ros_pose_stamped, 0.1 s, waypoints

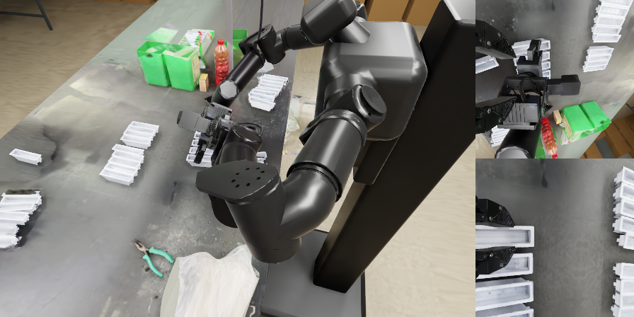R 472 0 39, 37 6 -93, 18 -98 1, 28. L 359 68 268, 46 -62 -64, -10 -75 65, 59. Camera 82 711 893, 20 -65 -73, -96 -29 0
right_pose: {position: {x: 0.4722, y: 0.0003, z: 0.0395}, orientation: {x: -0.977, y: -0.091, z: -0.190, w: 0.015}}
right_gripper: {position: 0.0281}
left_pose: {position: {x: 0.3591, y: 0.0676, z: 0.2681}, orientation: {x: 0.904, y: 0.036, z: 0.239, w: 0.352}}
left_gripper: {position: 0.0594}

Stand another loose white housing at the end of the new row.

right_pose: {position: {x: 0.4710, y: 0.0018, z: 0.0356}, orientation: {x: -0.977, y: -0.092, z: -0.190, w: 0.015}}
right_gripper: {position: 0.0413}
left_pose: {position: {x: 0.3588, y: 0.0670, z: 0.2685}, orientation: {x: 0.905, y: 0.039, z: 0.239, w: 0.351}}
left_gripper: {position: 0.0603}
